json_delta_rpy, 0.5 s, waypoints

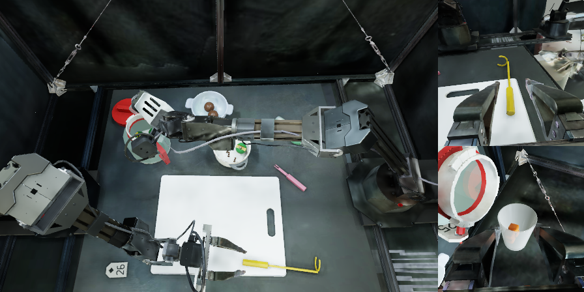R 214 216 188, 59 67 -45, 10 49 87, 44. L -182 -37 89, -13 -99 -9, -99 14 -1, 36. Camera -223 11 811, 44 0 -90, -3 -100 -1

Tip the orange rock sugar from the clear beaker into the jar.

{"right": {"position": {"x": -17.2, "y": 7.6, "z": -10.0}, "rotation": {"roll": -9.4, "pitch": -22.8, "yaw": 2.3}, "grip": 0.00}, "left": {"position": {"x": 0.1, "y": 0.0, "z": -0.1}, "grip": 0.58}}
